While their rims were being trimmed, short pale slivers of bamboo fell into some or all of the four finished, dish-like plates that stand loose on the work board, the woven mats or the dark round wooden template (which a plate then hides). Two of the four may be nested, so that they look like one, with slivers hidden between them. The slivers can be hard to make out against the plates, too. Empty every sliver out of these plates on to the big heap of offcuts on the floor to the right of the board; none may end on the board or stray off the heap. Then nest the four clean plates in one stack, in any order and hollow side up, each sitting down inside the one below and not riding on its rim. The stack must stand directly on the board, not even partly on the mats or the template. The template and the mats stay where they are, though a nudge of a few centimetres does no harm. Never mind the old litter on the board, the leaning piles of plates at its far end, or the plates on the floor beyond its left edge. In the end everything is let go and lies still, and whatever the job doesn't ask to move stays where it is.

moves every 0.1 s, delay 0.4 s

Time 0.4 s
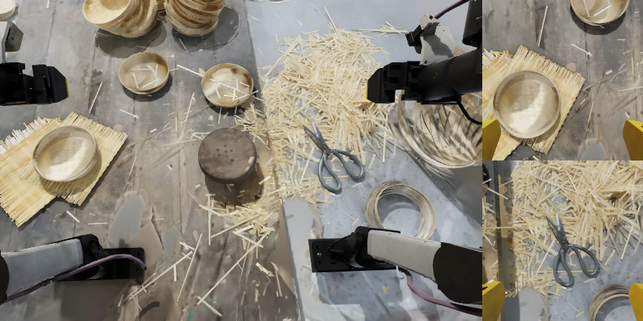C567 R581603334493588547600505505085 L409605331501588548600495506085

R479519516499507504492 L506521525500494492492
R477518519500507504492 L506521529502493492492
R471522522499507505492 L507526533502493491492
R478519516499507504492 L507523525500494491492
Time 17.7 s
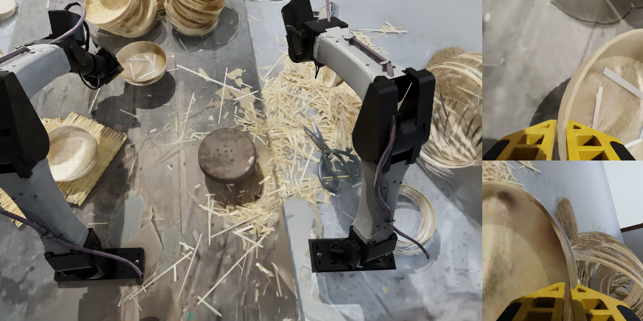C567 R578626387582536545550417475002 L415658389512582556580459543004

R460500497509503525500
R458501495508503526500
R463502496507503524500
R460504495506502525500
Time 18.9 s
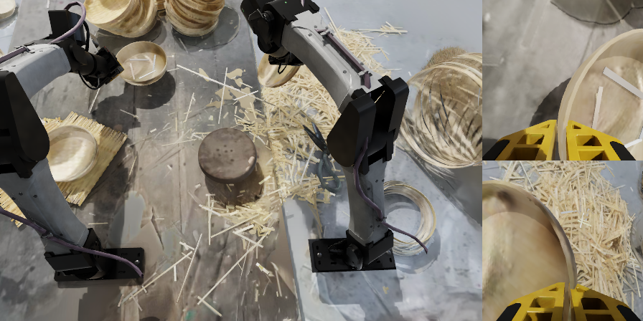C567 R545630381550571549586465464002 L415658389512582556580459543004

R471501491506501526500
R476499491504501521500
R473504488502500521500
R468508491503501524500
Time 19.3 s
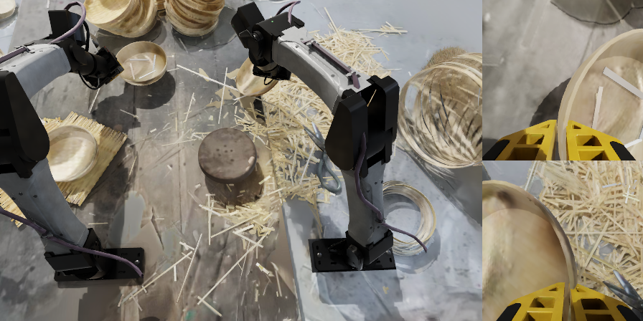C567 R534642379535580549591482463002 L415658389512582556580459543004

R474503491502500520500
R473505489502500521500
R469505491503500524500
R474500490502500521500
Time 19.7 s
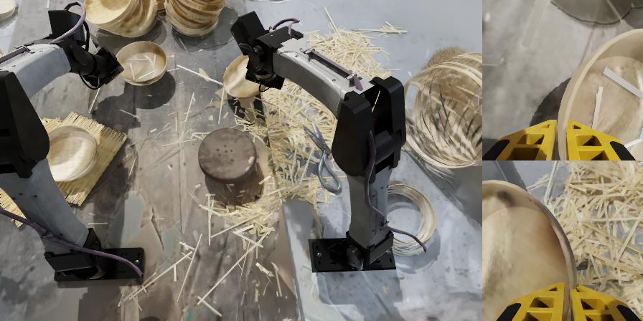C567 R527648378520583552593502462002 L415658389512582556580459543004

R476503490501500519500
R477502493502500518500
R479501493502500517500
R481500493501500515500
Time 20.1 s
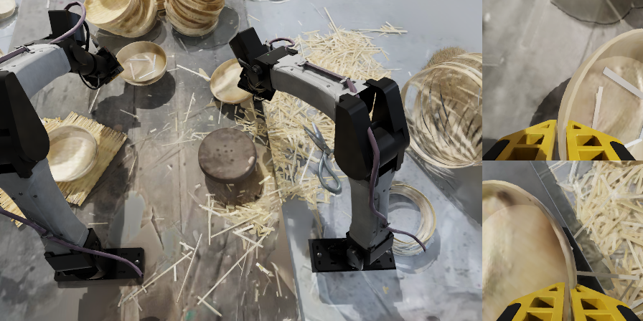C567 R520657376505585553591519462002 L415658389512582556580459543004

R483498494501500513500
R486496495501500510500
R490496496501499508500
R492497497501499506500
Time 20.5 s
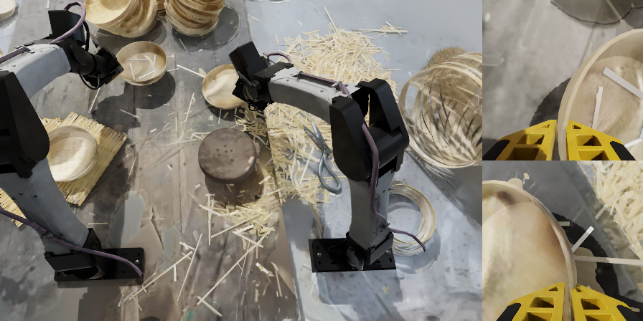C567 R515663374493584554587531462002 L415658389512582556580459543004

R494499497501499505500
R495500498501500504500
R496502498500500504500
R496503497500499503500
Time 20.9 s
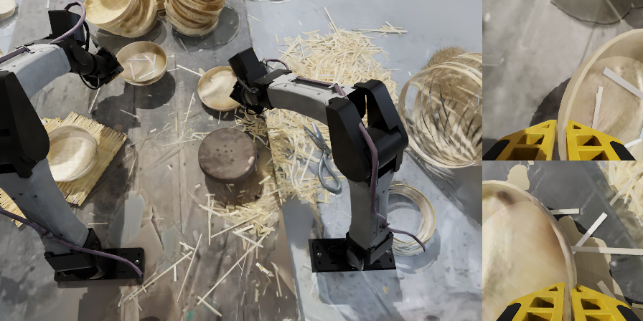C567 R512666374488583555585537462002 L415658389512582556580459543004

R496503497
R496502497
R497502497
R497502497
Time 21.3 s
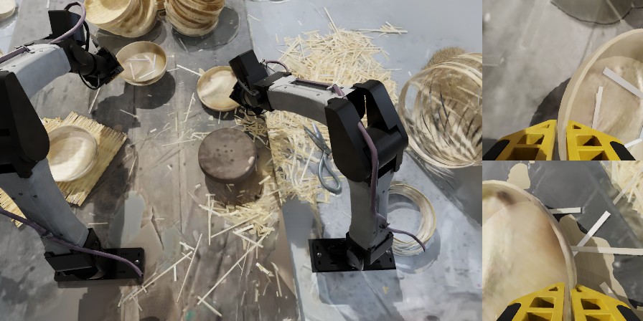C567 R512666374487582556584539462002 L415658389512582556580459543004

R497502497
R497502497
R497501497
R498501497
R499500498
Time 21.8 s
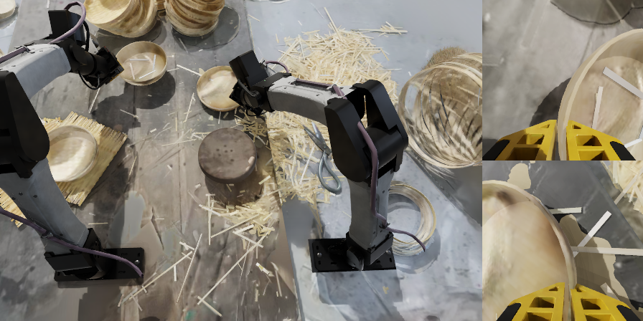C567 R512667374486582556584540462002 L415658389512582556580459543004

hold
hold
hold
hold
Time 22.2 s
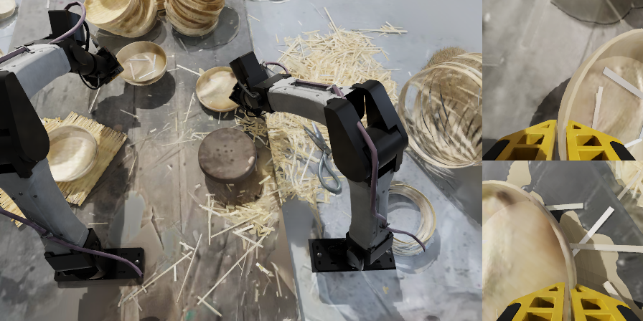C567 R511667373485582555583541462002 L415658389512582556580459543004

R500499499500500500531
R500499499500500500531
R499497501501500500517
R499496502
